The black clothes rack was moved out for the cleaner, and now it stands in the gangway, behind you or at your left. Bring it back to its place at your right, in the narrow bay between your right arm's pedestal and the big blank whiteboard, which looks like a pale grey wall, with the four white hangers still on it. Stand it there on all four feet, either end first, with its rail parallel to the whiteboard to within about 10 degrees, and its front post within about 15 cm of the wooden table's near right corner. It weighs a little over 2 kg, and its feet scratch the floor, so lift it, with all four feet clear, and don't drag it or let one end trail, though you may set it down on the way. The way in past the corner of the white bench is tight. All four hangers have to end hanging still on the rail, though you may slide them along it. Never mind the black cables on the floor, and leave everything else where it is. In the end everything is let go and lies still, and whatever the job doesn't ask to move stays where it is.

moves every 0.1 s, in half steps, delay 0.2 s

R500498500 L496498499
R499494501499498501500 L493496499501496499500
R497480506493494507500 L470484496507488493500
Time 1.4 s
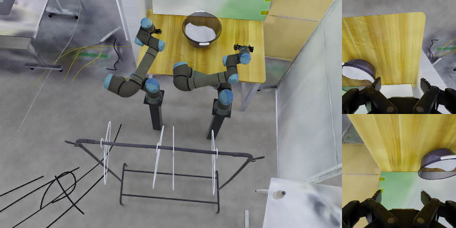C566 R638943599517555582402503518088 L458945630510588547401501517088

R496466510490490513500 L452472494510478487500
R504452524481486518500 L419456484516466482500
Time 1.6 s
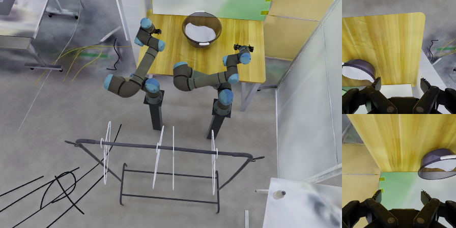C566 R638943599516555582402502517088 L457944630509587548401502516088

R510446535479484521500 L403446478519458479500
R519452562473482521500 L384436468526452478500
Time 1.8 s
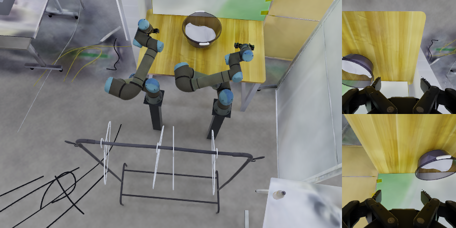C566 R638939600510559580401499514088 L452941629509585552401506508088

R524460575472482520500 L381438462526450478500
R526478603470484515500 L382438454528450478500
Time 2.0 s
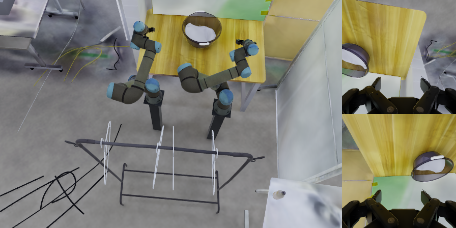C566 R639934604502565576401493509088 L443936627507581558401513495088

R523488618472486511500 L383438450527448479500
R512508637473486507500 L386438441530448482500
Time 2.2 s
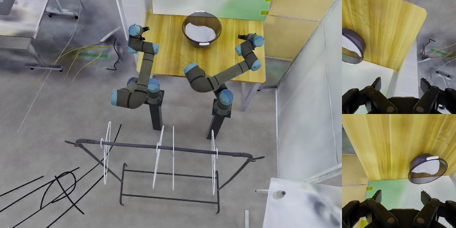C566 R641931612493572569401487504088 L432930624503575566404521481088

R502518644473488504500 L386436436528448483500
R485532650476490501500 L390436426531448486500
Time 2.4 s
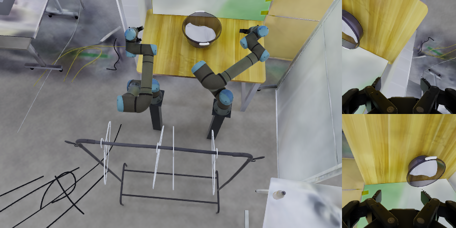C566 R643931620489576564401485502088 L424926620498570571408527471088

R474538650479490498500 L392438421530448487500
R459548647483490497500 L400436413533448490500
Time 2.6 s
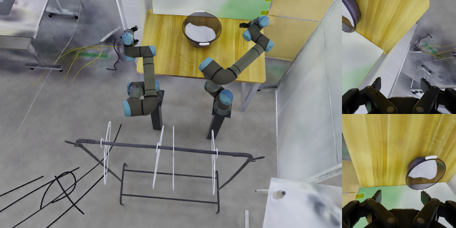C566 R643933636485583554401483499088 L411919613487562577418537456088

R451554644484492496500 L402438409531448492500
R437560638486494494500 L409438402531448495500
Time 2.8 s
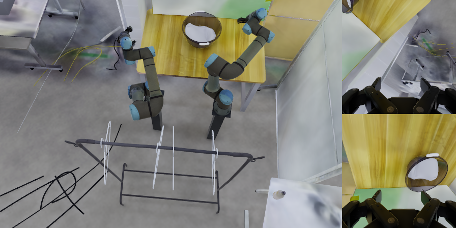C566 R640937650484586548401483496088 L401913605476555580428545447088

R427562634486494494500 L410438395531448495500
R417566627487494493500 L419440386531448497500
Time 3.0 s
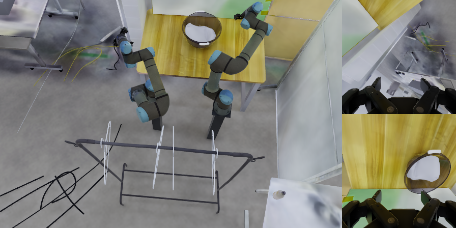C566 R635942663484588544401484495088 L392907597464548580438552441088

R412570621490494493500 L423440382531448500500
R405574611492496491500 L433440378531448503500
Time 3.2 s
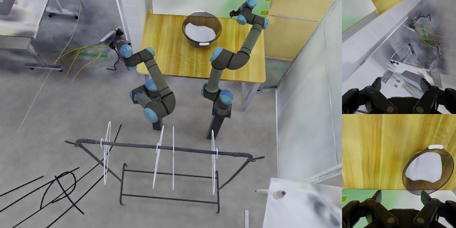C566 R628948675485591539401486494088 L384901587451540578449559437088

R399574605493496493500 L439440372531448503500
R390576597493496493500 L450442367530450504500
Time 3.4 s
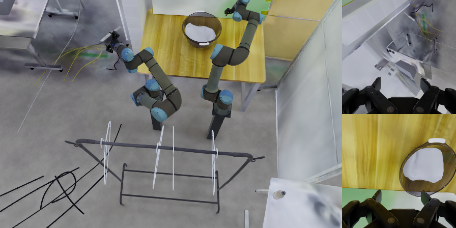C566 R620954686486592536401488492088 L377896576439533572460565436088

R388578591494496491500 L457444363530450507500
R391574577496496493500 L470442356528450512500
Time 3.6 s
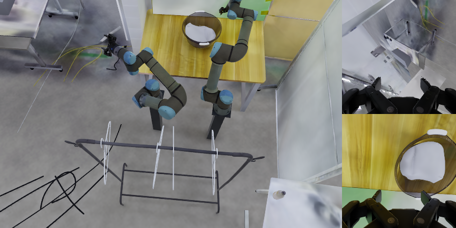C566 R610961696488593534401491491088 L372890564427525564469571437088

R398570567496496493500 L477444354528448512500
R420552548497498494500 L488448351525448511500
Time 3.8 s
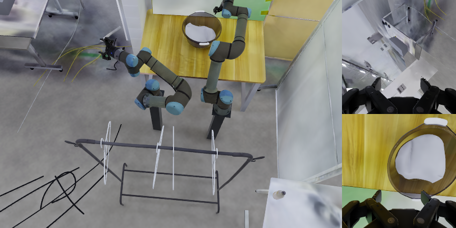C566 R600968704490594532401493490088 L368885551417518553477576440088

R438540536 L497450349525450514500
R466522520 L511452346523450517500
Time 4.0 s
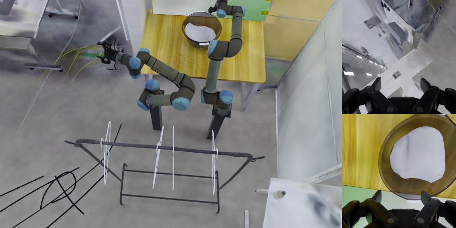C566 R591974709492595531401495489088 L366880538409510540484581443088

R480512511 L521454345523450517500
R494502503 L536460349521450519500
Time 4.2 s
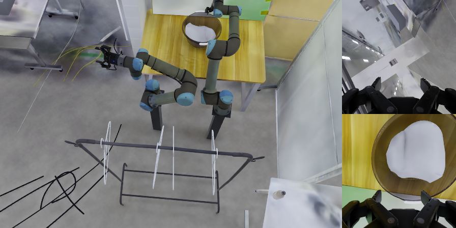C566 R586978712493595530401496489088 L366875524403503525489584448088

L545462346521450519500
L562466352517452520500
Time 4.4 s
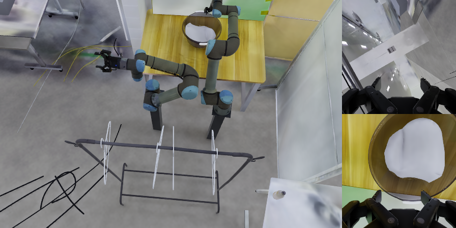C566 R585979713493595530401496489088 L369871510401496510492587452088

L570472352517452520500
L586476359513452521500
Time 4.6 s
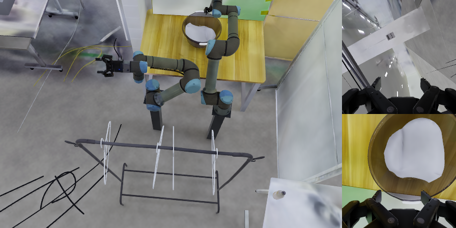C566 R584979713493595530401496489088 L373868496401490493494590457088

L591484362514450520500
L607492372513450518500
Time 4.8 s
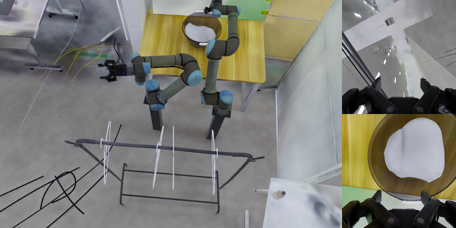C566 R584979713493595530401496489088 L380865482404484478494592460088

L615496378511452520500
L628506388510452518500
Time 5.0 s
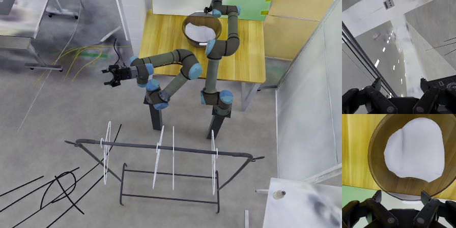C566 R584979713493595530401496489088 L389863470410479462494593463088

L632512395510452518500
L642520408510452518500
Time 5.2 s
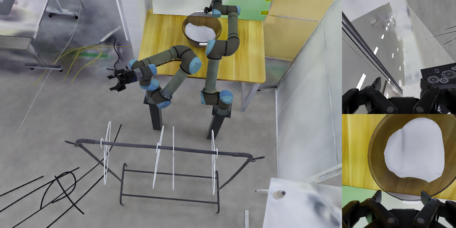C566 R584979713493595530401496489088 L400863459418476448494594465088

L646526415510454518500
L653536430510454516500
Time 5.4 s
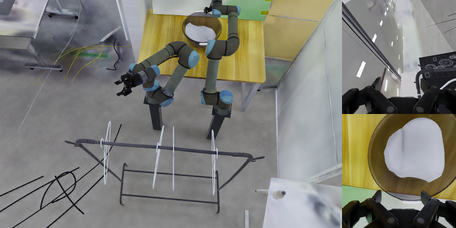C566 R584979713493595530401496489088 L409864452426474438494594467088

L655540440510454516500
L646544457508458514500
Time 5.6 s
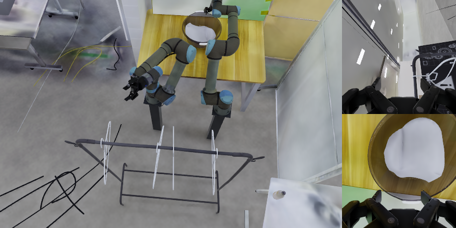C566 R584979713493595530401496489088 L426867442441471425493595469088

L636544467507462513500
L605540481506472509500
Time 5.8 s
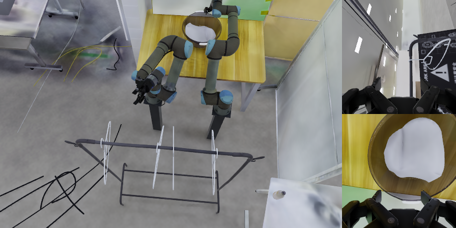C566 R584979713493595530401496489088 L437870438450471418493595471088

L581532488506478506500
L545518495504488504500
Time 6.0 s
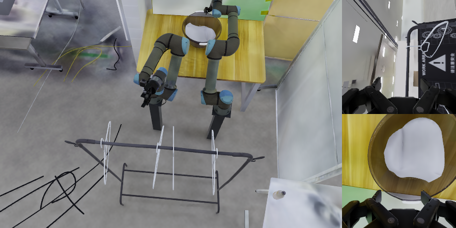C566 R584979713493595530401496489088 L452874434465472411492596472088

L525510497503492503500
L508504500
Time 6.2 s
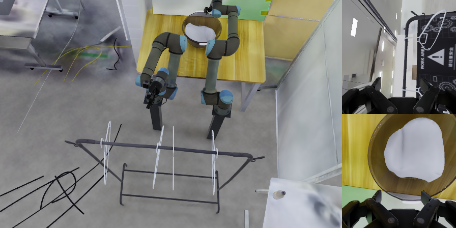C566 R584979713493595530401496489088 L458877434470472409492596473088

hold
hold
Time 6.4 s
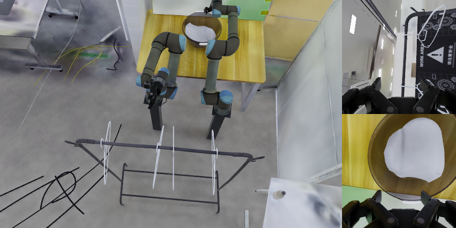C566 R584979713493595530401496489088 L461878433473473408492596474088

hold
L504498493500500500467
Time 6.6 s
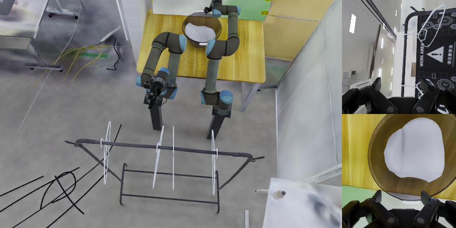C566 R584979713493595530401496489088 L461878433473473408492596474088

L507496487501500499467
L527488456507498499467
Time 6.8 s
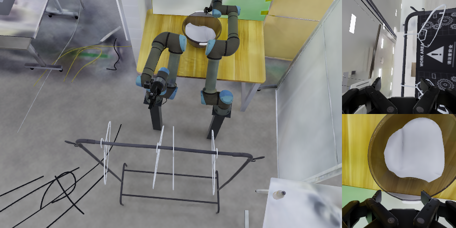C566 R584979713493595530401496489088 L461878433473473408492596474088

L543480430511496497483
L563474396517492497500
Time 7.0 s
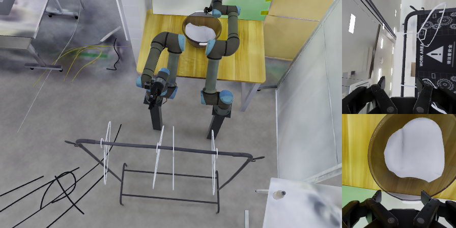C566 R584979713493595530401496489088 L462878432473474407493597475064

L564472386518492496500
L566472376518492496500
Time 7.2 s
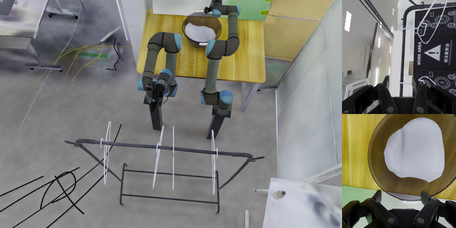C566 R584979713493595530401496489088 L466876424474478406494598479055

L563474376518492496500
L557476373516492496500
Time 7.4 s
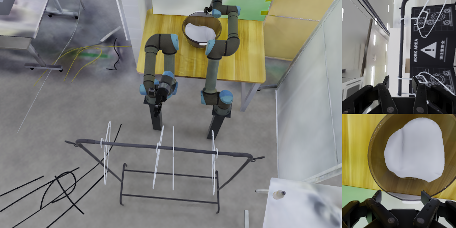C566 R584979713493595530401496489088 L471874416476483404495598483055

L555474373516492496500
L546478370514494497500
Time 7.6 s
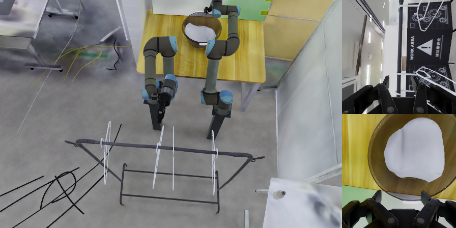C566 R584979713493595530401496489088 L478871402479490403497600490055

L540480370514496497500
L528488377510496499500
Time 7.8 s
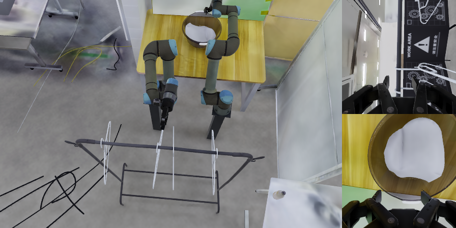C566 R584979713493595530401496489088 L483869390481495402499600495055

L521490384507496499500
L509494404
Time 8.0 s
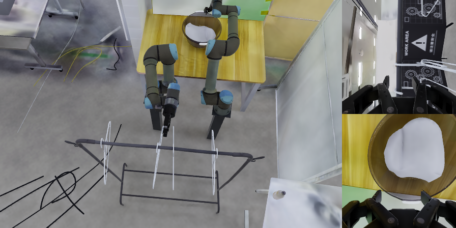C566 R584979713493595530401496489088 L486867378482499402499600500055

L503494418504498499500
L496498445
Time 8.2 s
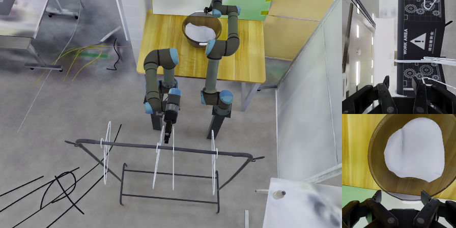C566 R584979713493595530401496489088 L488866368484501401500600502055

L496500459
L496500479
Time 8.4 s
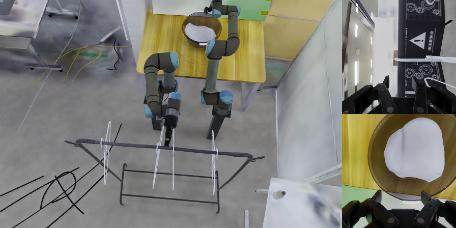C566 R584979713493595530401496489088 L488866361484503401500600503055

L499500487
L499498496
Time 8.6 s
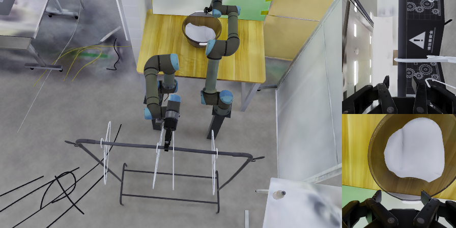C566 R584979713493595530401496489088 L487866358484503401500600503055

L500500497
hold
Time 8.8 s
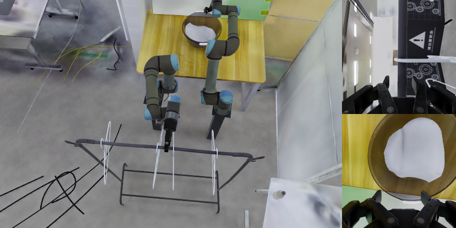C566 R584979713493595530401496489088 L487866357484503401500600503055

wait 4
L500498497500500500460
L500498494500500500460
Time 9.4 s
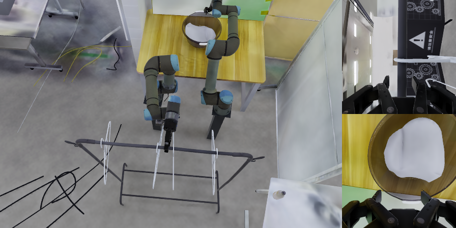C566 R584979713493595530401496489088 L487866357484503401500600503055

L500498492500500500460
L499500490500500500462
